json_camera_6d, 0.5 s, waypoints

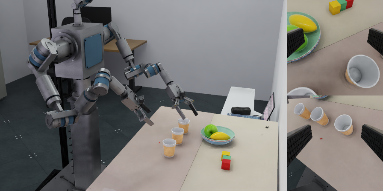R 33 108 1655, 57 55 61, 14 67 -73, 76. L 260 120 1872, 47 81 -36, -76 16 -63, 92. Camera 906, 0 -94 -34
{"right": {"position": [0.033, 0.108, 1.655], "rotation": [0.811, -0.500, -0.304, 0.135, 0.665, -0.734], "gripper": 0.076}, "left": {"position": [0.260, 0.120, 1.872], "rotation": [0.448, -0.566, -0.692, -0.761, 0.164, -0.627], "gripper": 0.092}}

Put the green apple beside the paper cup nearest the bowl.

{"right": {"position": [0.033, 0.108, 1.655], "rotation": [0.810, -0.501, -0.305, 0.136, 0.666, -0.733], "gripper": 0.078}, "left": {"position": [0.353, 0.123, 1.937], "rotation": [0.573, -0.575, -0.584, -0.582, 0.216, -0.784], "gripper": 0.093}}
